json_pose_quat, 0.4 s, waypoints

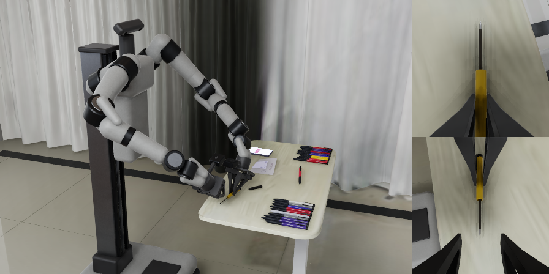R 439 -211 57, 17 71 -69, 97 -23 0, 40. L 462 -110 16, -15 -54 -83, -97 24 2, 11. Camera 936 -1643 817, -33 88 -34, 94 35 0
{"right": {"position": [0.439, -0.211, 0.057], "rotation": [0.245, -0.721, -0.568, -0.312], "gripper": 0.040}, "left": {"position": [0.462, -0.110, 0.016], "rotation": [0.235, 0.593, -0.750, 0.173], "gripper": 0.011}}

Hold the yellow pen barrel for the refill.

{"right": {"position": [0.436, -0.229, 0.074], "rotation": [0.249, -0.718, -0.569, -0.316]}, "left": {"position": [0.463, -0.111, 0.015], "rotation": [0.233, 0.591, -0.752, 0.177], "gripper": 0.030}}
